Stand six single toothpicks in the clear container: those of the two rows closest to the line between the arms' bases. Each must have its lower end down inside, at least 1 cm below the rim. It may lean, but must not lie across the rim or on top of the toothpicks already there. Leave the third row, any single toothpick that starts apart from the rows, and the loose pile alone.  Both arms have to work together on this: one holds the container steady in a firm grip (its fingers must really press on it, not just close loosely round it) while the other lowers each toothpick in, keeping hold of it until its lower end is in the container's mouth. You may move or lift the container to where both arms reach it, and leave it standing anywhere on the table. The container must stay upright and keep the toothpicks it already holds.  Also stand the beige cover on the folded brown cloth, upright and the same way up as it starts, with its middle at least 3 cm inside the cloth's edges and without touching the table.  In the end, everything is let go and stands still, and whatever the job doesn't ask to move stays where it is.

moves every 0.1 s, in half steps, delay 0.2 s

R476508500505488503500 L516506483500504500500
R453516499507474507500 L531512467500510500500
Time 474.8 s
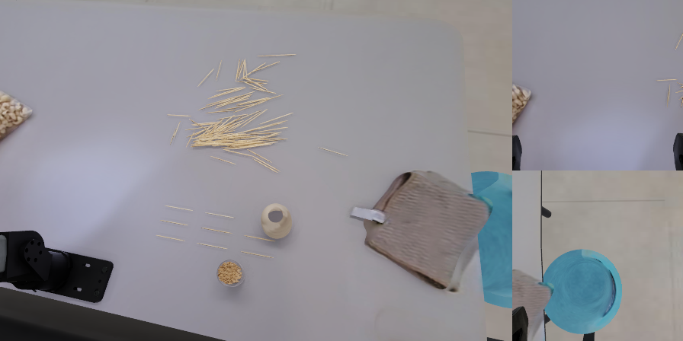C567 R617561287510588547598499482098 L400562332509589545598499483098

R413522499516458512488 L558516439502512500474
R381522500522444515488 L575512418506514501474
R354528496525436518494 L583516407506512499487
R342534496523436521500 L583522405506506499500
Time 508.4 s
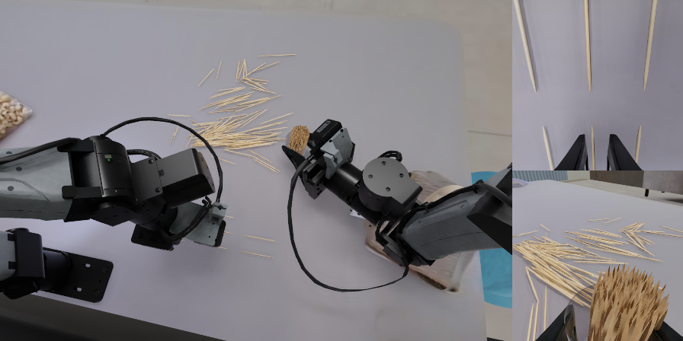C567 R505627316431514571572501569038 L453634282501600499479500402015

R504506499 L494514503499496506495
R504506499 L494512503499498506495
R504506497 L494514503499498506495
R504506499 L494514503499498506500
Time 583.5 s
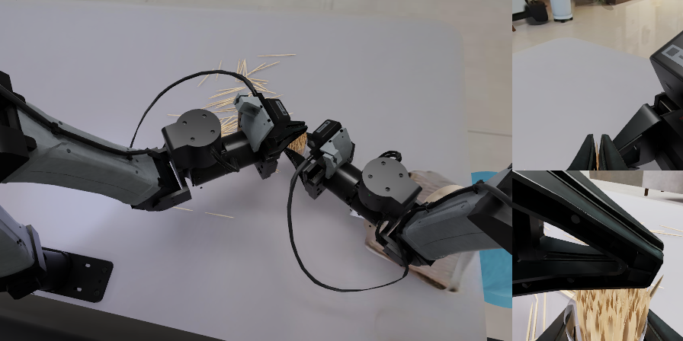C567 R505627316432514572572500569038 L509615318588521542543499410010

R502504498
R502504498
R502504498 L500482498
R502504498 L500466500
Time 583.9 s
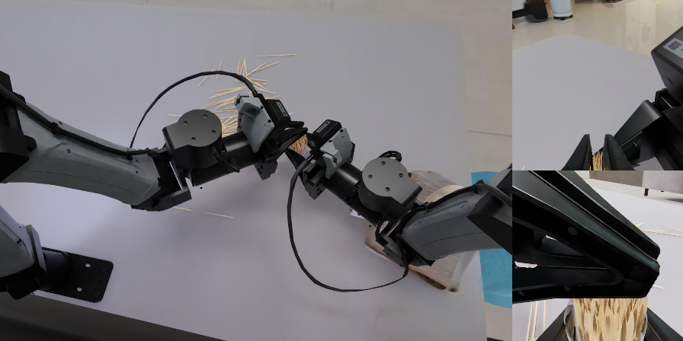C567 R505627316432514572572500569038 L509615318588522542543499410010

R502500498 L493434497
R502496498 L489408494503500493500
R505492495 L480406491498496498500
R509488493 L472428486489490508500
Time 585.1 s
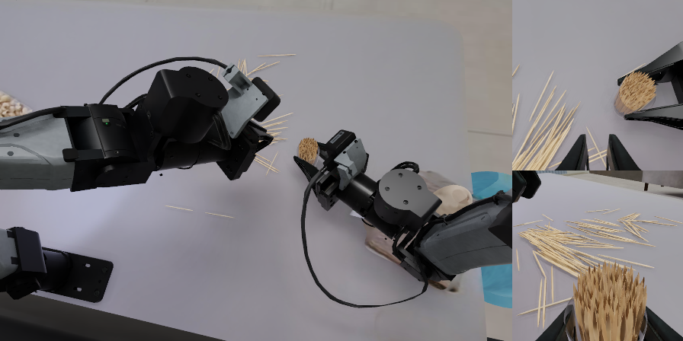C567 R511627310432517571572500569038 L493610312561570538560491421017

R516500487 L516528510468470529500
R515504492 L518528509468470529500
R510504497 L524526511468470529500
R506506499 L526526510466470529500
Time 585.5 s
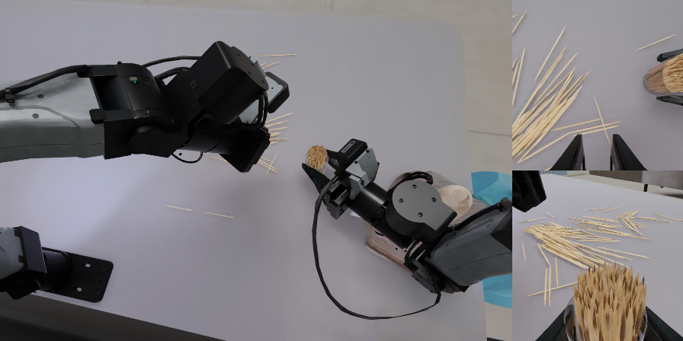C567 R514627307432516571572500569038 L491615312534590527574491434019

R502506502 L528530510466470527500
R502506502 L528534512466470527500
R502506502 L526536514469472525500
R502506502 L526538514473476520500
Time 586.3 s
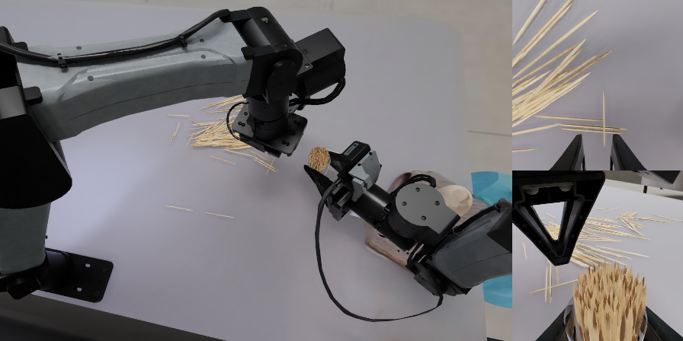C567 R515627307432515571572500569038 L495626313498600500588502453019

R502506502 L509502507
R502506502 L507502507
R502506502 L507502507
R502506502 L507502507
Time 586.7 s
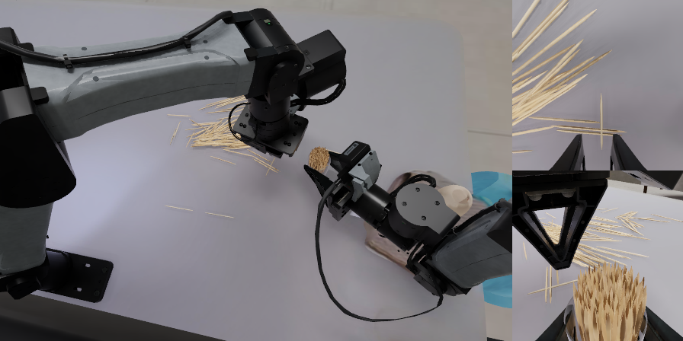C567 R515627307432515571572500569038 L495627313498600499589501454019

R502506502 L507502507
R502506502 L507502507
R502506502 L505502505
R502506502 L505502505
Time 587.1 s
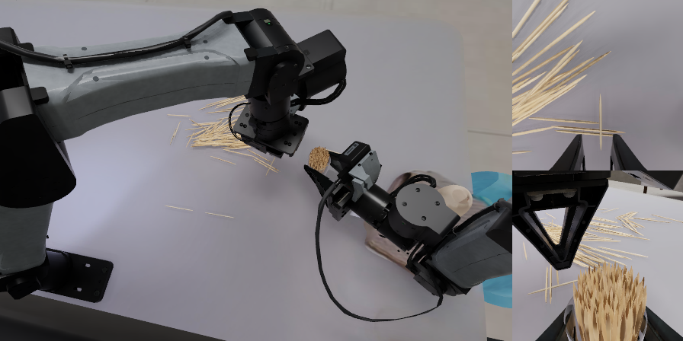C567 R515627307432515571572500569038 L496627313498600499589501455019

R502506502 L505502505
R502506502 L505502505
R502506502 L505502505
R502506502 L505502505
R502506502 L505502505
R502506502 L503502504
R502506502 L503502504
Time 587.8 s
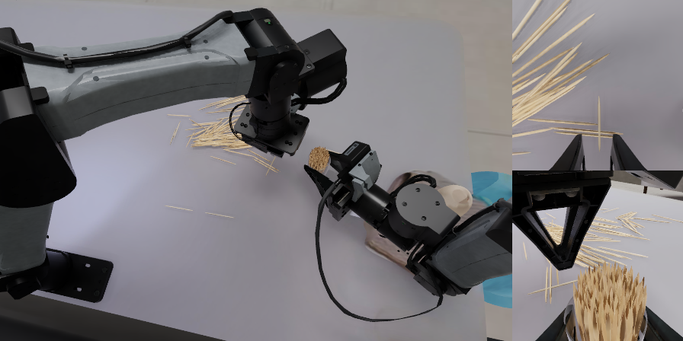C567 R515627307432515571572500569038 L496627313499600500589501455019

R502506502 L503502504
R502506502 L503502504
R502506502 L503502504
R502506502 L503502504
R502506502 L503502504
R502506502 L503502504
R502506502 L503502504
R502506502 L503502504
R502506502 L503512504
R502506502 L503522504
R502506502 L500532502
R502506502 L492538499
R502506502 L485544494497500509500
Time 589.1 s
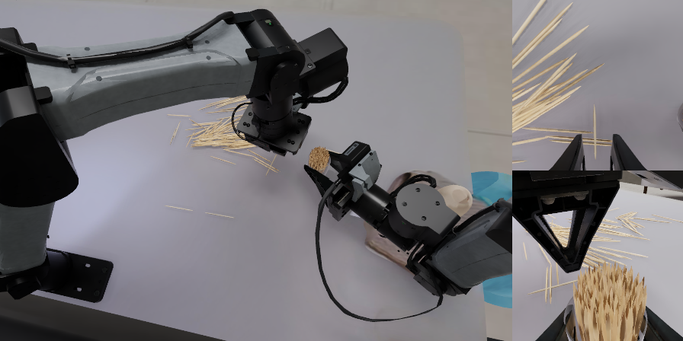C567 R515627307432515571572500569038 L498628314501600501589499455019

R502506502 L481548493495500509500
R502506502 L483546492495500509500
R502506502 L480542491495502509500
R502506502 L480536491497502507500
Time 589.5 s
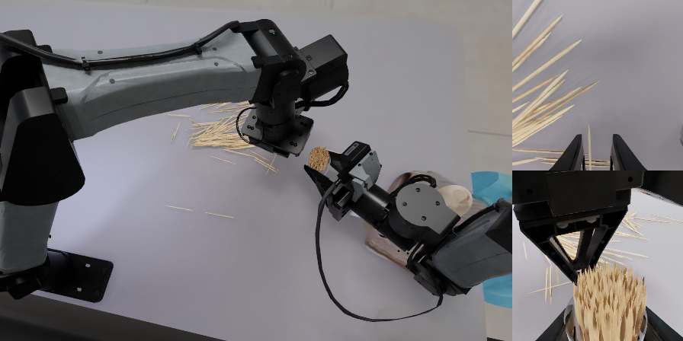C567 R515627307432515571572500569038 L499632315502600501590499455019

R502506502 L480534491497502507500
R502506502 L480526491497502509500
R502506502 L480522491495502509500
R502506502 L480524491495502509500
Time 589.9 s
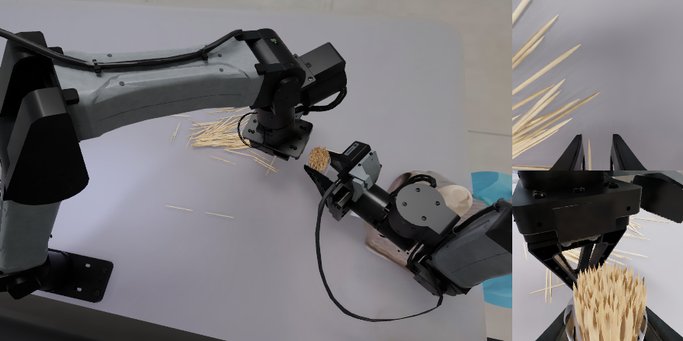C567 R515627307432515571572500569038 L499635315502600501590499455019

R502506502 L480522491497502509500
R502506502 L482522491497502509500
R502506502 L480524491495502509500
R502506502 L480522491495502509500
R502506502 L480522491497502509500
R502506502 L480510491497502509500
R502506502 L480494489497502509500
R502506502 L473496484497502507500
R502506502 L473498482
R502506502 L473506482
R502506502 L475514483
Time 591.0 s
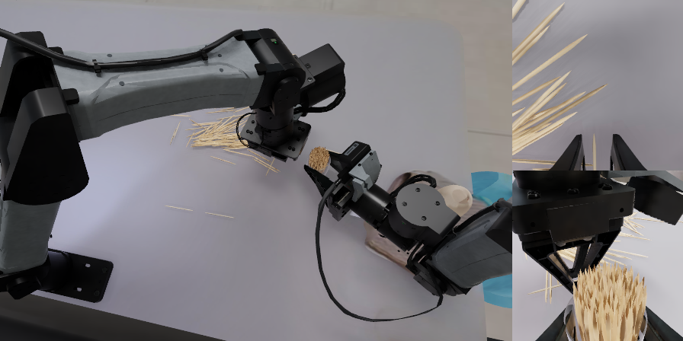C567 R515627307432515571572500569038 L497635314501600500590500456019

R502506502 L477518483497502507500
R502506502 L477522483497502507500
R502506502 L477522483497502509500
R502506502 L477522483495502509500
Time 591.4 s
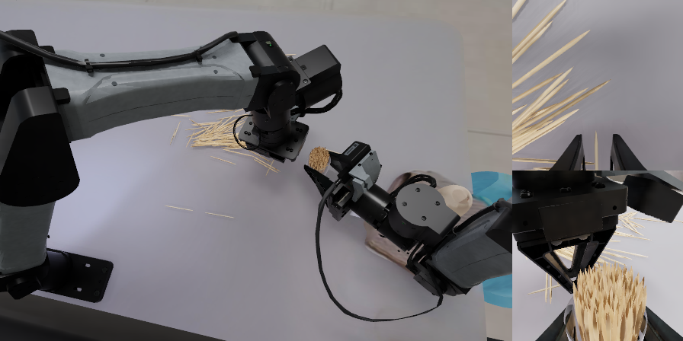C567 R515627307432515571572500569038 L497635314502600501590499455019

R502506502 L477522483495502509500
R502506502 L477522483495502509500
R502506502 L478522485495502509500
R502506502 L477522483495502509500
R502506502 L477522483495502509500
R502506502 L477522483495502509500
R502506502 L478522485495502509495
R502506502 L477522483495502509495
R502506502 L477522483495502509495
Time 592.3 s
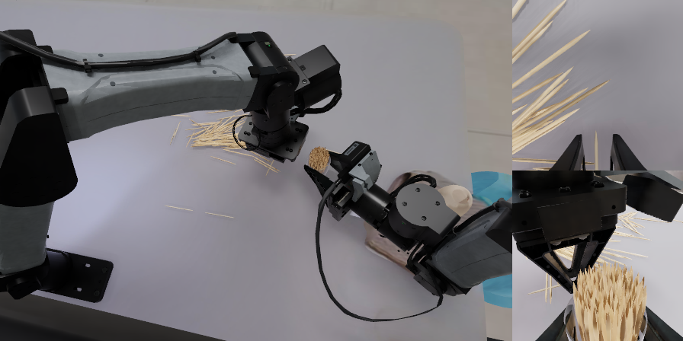C567 R515627307432515571572500569038 L497635314502600501590499456018

R502506502 L479520483495502509495
R502506502 L479520483495502509495
R502506502 L481520483495502507495
R502506502 L481520481495502507495
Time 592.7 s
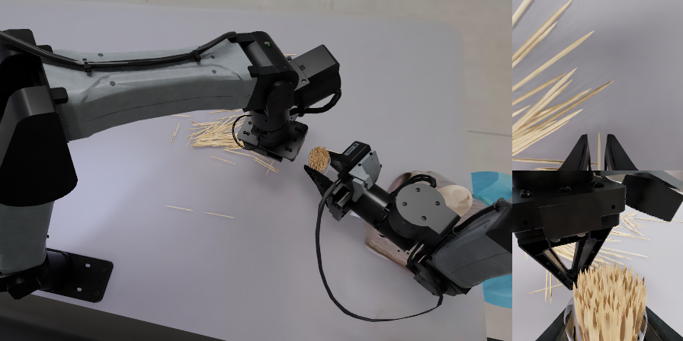C567 R515627307432515571572500569038 L496635314502600502590499456011

R502506502 L481520481495502507495
R502506502 L481522481495502507500
R502506502 L481520481495502507500
R502506502 L481520479493502507500
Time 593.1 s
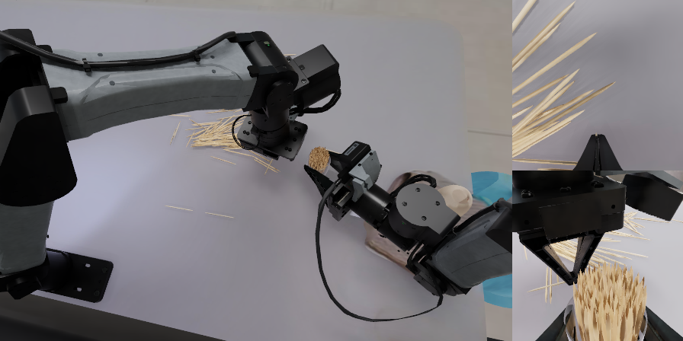C567 R515627307432515571572500569038 L496635315502600502590499456001

R502506502 L481520481493502507500
R502506502 L481520481495502507500
R502506502 L481520481495502507500
R502506502 L481520481493502507500
R502506502 L481520481493502507500
R502506502 L481520481495502507500
R502506502 L481520481495502507500
R502506502 L481520481493502507500
R502506502 L481520481493502507500
R502506502 L485506482497502505505
R502506502 L487492484498502500505
R502506502 L491472483501504494505
R502506502 L494450485504506489505
R502506502 L504428485513512476505
R502506502 L519406489520518461505
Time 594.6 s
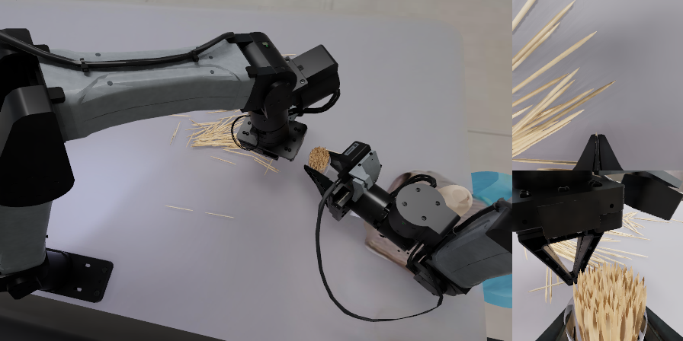C567 R515627307432515571572500569038 L496634314503600502590499456001

R502506502 L522398487527526451500
R502506502 L519402481533532451500
R502506502 L512414472537538452500
R502506502 L511424464542540453500
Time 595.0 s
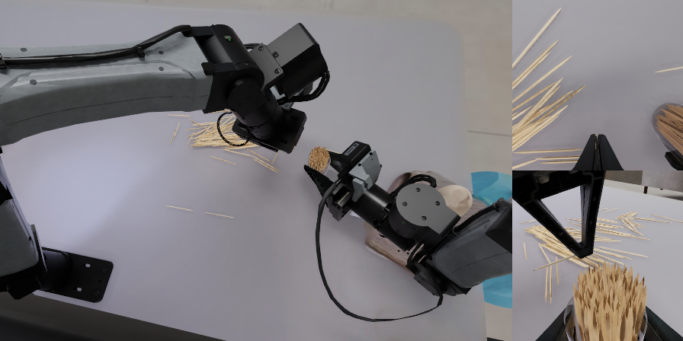C567 R515627307432515571572500569038 L502621317531593516584481449002

R502506502 L506428457545542453500
R502506502 L501430455549540452500
R502506502 L491434451554538455500
R502506502 L486438447556536457500
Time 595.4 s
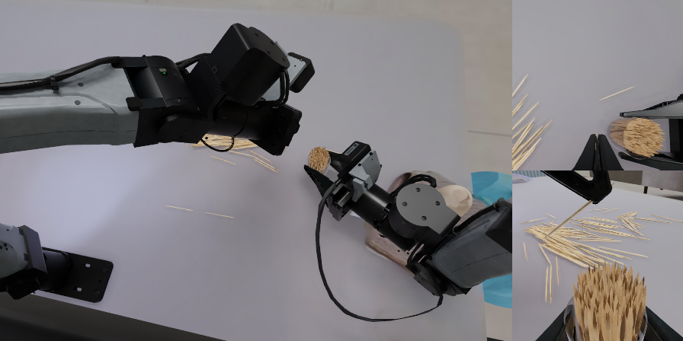C567 R515627307432515571572500569038 L506610316560574529568472432002

R502506502 L482450448557532461500
R502506502 L482462448555528465500
R502506502 L487480453551524474500
R502506502 L495490456547520479500
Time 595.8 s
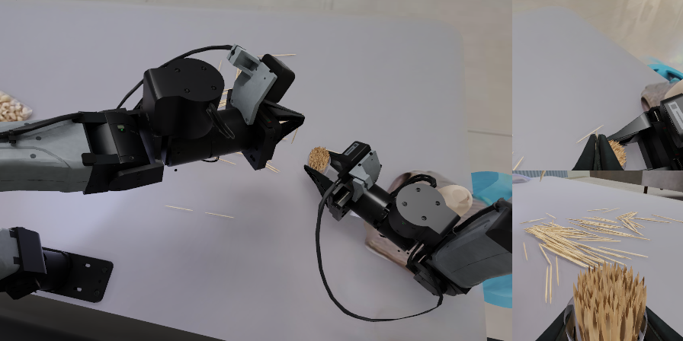C567 R515627307432515571572500569038 L507597311586535538547478414002

R502506502 L518500469544516481500
R502506502 L539526478536514486500
R502506502 L544554485528510496500
R502506502 L543552489522508497500
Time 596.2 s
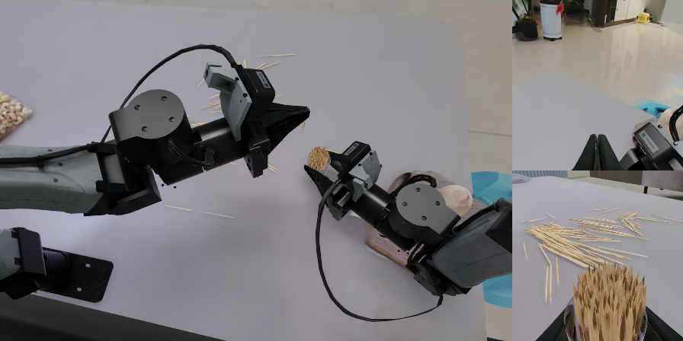C567 R515627307432515571572500569038 L509590310592509538538490408002

R502506502 L539532490516508496500
R502506502 L539518492512506496500
R502506502 L533512489508506499500
R502506502 L526508488506506501500
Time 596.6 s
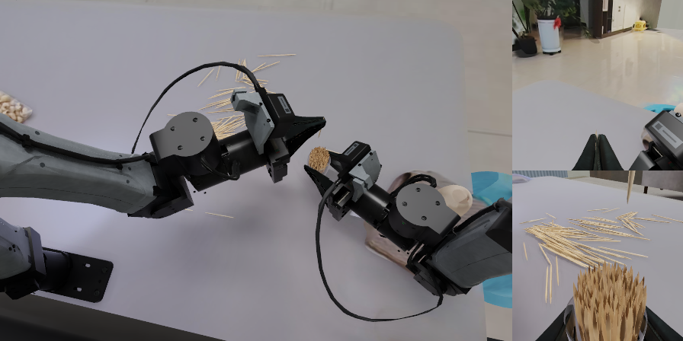C567 R515627307432515571572500569038 L516600311593503537537497407002

R503506504 L518500485504506501500
R502506502 L511494482504506499500
R502506502 L509494482504506499500
R502506502 L508496483504504501500
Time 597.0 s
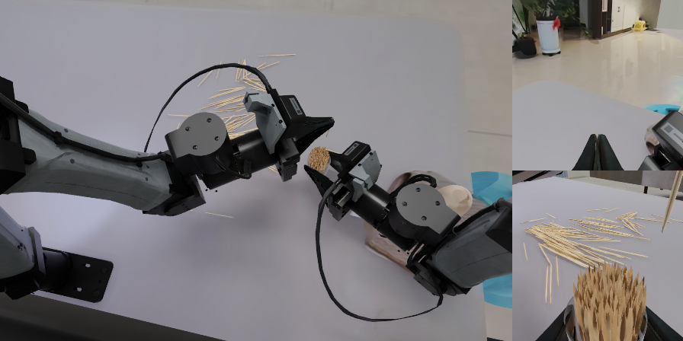C567 R515627307432515571572500569038 L518601312593502536536498407002

R502506502 L508496483504504501500
R502506502 L508496483504504499500
R502506502 L508496483504504499500
R502506502 L508496483504504501500
R502506502 L508496483504504501500
R502506502 L508494483504504499500
R502506502 L508494483504504499500
R502506502 L508494483504504499500
R502506502 L508494483504504499500
R502506502 L508494483504504499500
R502506502 L508494483504504499500
R502506502 L508494483504504499500
R502506502 L506494485
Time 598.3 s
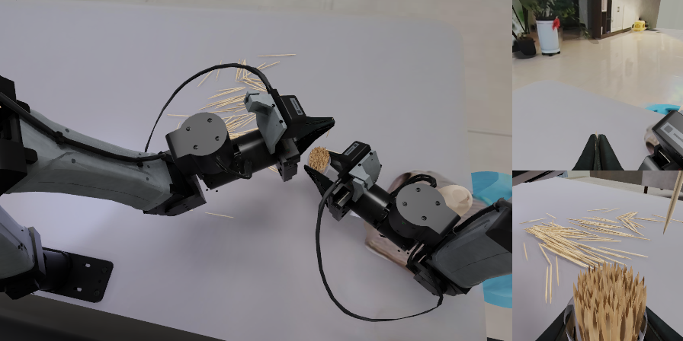C567 R515627307432515571572500569038 L519601312593503536536498407002

R502506502 L503496493
R502506502 L502496498
R502506502
R502506502
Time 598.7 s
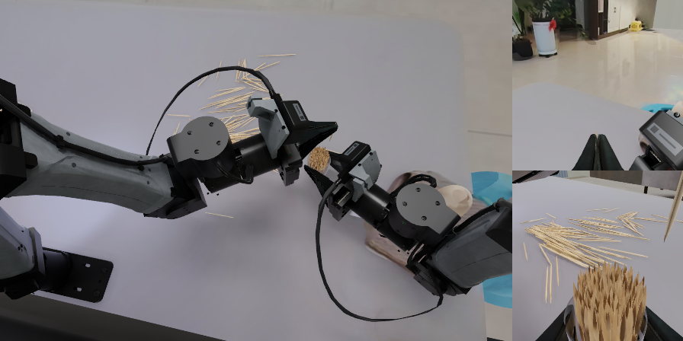C567 R515627307432515571572500569038 L519601310594502535535499406002

R502506502 L499512496499502506500
R502506502 L499526494496502511500
R502506502 L499542492492504517500
R502506502 L499550492491504520500
R502506502 L497550492491504520500
R502506502 L495546493493502519500
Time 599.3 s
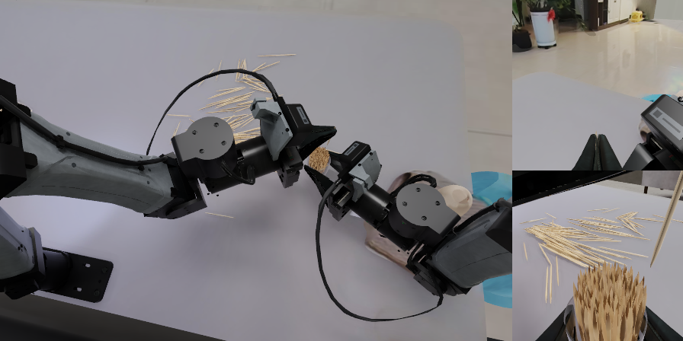C567 R515627307432515571572500569038 L519606310593511534534499406002

R502506502 L495536495494502515500
R502506502 L495528495496502511500
R502506502 L497518494497502507500
R502506502 L497516494497502507500
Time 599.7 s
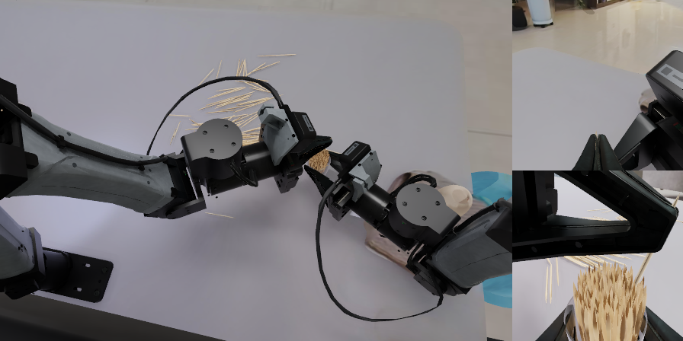C567 R515627307432515571572500569038 L519612309592519533534499406002

R502506502 L497514496497502505500
R502506502 L497512496
R502506502 L497510496
R502506502 L497508496
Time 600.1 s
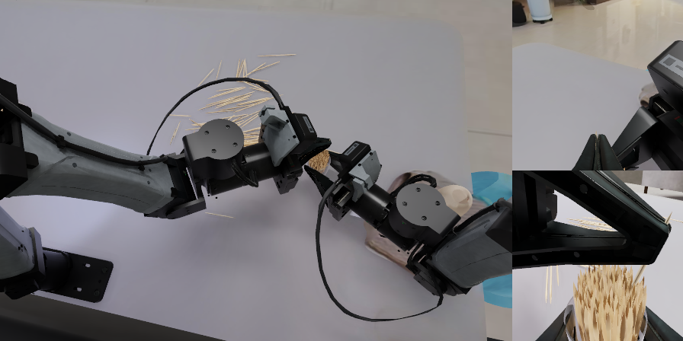C567 R515627307432515571572500569038 L518613309592521533534498406002

R502506502 L497508496
R502506502 L497508496
R502506502 L497508496
R502506502 L497508496
R502506502 L497508496
R502506502 L497508496
R502506502 L498508498
R502506502 L498508498
R502506502 L498508498
R502506502 L498508498
R502506502 L498506498
R502506502 L498506498
R503506504 L498506498
R502506502 L498504498
R502506502 L498506498
R502506502 L498506498
R502506502 L498506498
R502506502 L498506498
R502506502 L498504498
R502506502 L498504498
R502506502 L498504498
R502506502 L498504498
R503506504 L498504498
R502506502 L498504498498500502509
R502506502 L498504498498500502509
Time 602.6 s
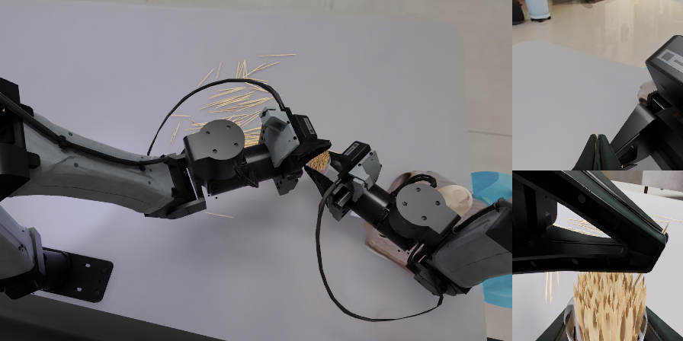C567 R515627307431515571572500569038 L518614309592521532533498406002

R502506502
R502506502
R502506502
R502506502
